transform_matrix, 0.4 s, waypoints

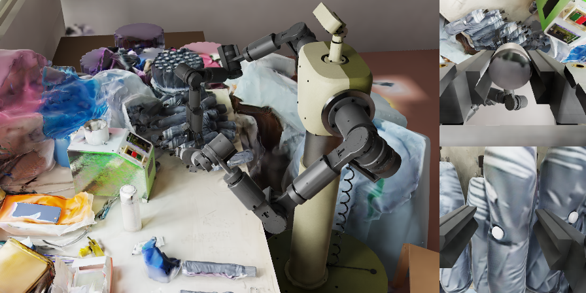R 461 -329 80, 3 -17 -98, 41 -90 17, 57. L 485 84 323, 7 -87 -50, 98 -3 19, 31. Camera 533 1500 1315, -8 -82 -56, -99 10 0
right matrix: 0.912 0.409 0.033 0.461 0.409 -0.897 -0.170 -0.329 -0.039 0.168 -0.985 0.080; gripper: 0.057
left matrix: 0.177 0.982 0.065 0.485 0.500 -0.033 -0.865 0.084 -0.848 0.186 -0.497 0.323; gripper: 0.031

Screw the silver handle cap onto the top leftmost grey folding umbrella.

right matrix: 0.911 0.412 0.029 0.462 0.410 -0.895 -0.175 -0.332 -0.046 0.171 -0.984 0.065; gripper: 0.058
left matrix: 0.182 0.981 0.061 0.485 0.501 -0.040 -0.864 0.084 -0.846 0.188 -0.499 0.323; gripper: 0.000
